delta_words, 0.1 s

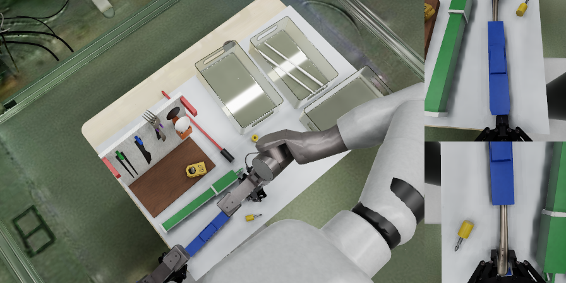R 102 1190 219, -15 98 -15, -66 1 75, 17. L -79 1195 41, 49 75 46, 69 0 -72, 0. Camera 1206, 0 95 31, 100 0 0

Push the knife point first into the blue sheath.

R left 10 up 1 near 13 tipnear 1 close 17 L right 0 tipaway 0
